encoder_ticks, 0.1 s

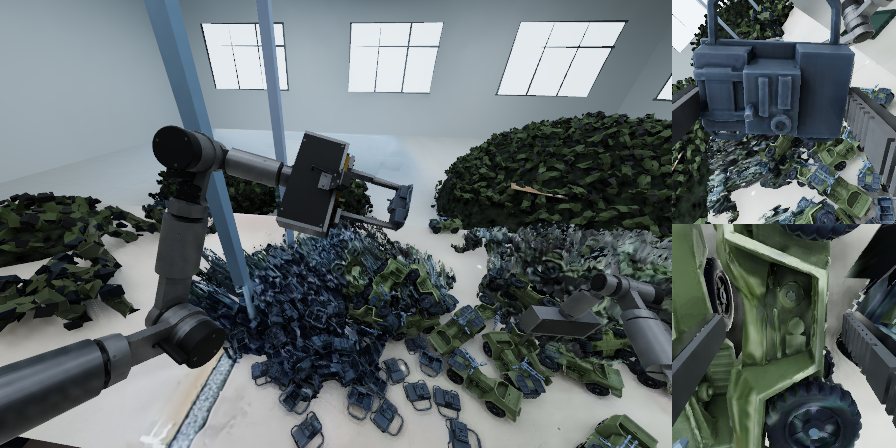R joints 146 -46 -107 -41 40 93 -18, 553 -639 82, 10 0 -99, -8 -100 -1, 54. L joints -148 -114 109 -93 -64 89 64, 479 -96 609, -10 -97 -23, -72 23 -65, 64. Torso joints 644. Base. Camera 137 1 787, 85 -1 -53, 0 -100 1
3710,1525,836,1587,2508,3102,1838,54,367,746,3288,989,1320,3058,2776,64,644,0,0,2048

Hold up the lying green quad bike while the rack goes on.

3707,1522,835,1596,2508,3091,1835,53,367,746,3288,989,1320,3058,2776,23,644,0,0,2048
